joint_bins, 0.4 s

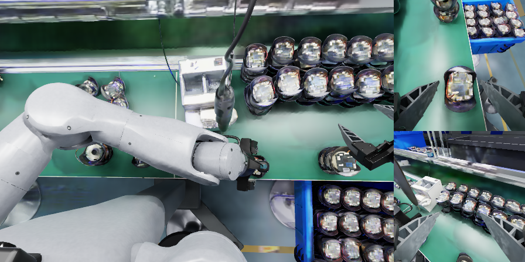R joints -5 42 -4 -99 60 10 63, 243 -505 271, 70 38 -61, 48 -88 -1, 82. L joints 25 -111 20 -80 -84 44 17, 140 -332 31, -5 -50 -87, -100 9 0, 82. Camera 155 -203 749, 13 6 -99, 1 -100 -6

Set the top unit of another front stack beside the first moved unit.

128 128 128 128 128 128 128 253 113 153 115 83 104 137 152 255
